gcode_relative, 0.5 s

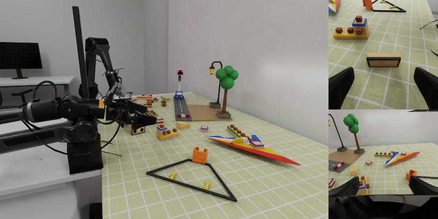R 185 -294 136, 98 0 -20, -1 -100 -5, 100. L 178 -85 37, 18 -84 -50, -98 -21 0, 93. Camera 32 -842 319, 35 89 -28, 93 -36 1

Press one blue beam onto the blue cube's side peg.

T2 G91 G1 X3.0 Y-12.3 Z-5.4 A0.0 B0.0 C0.0 S93.2
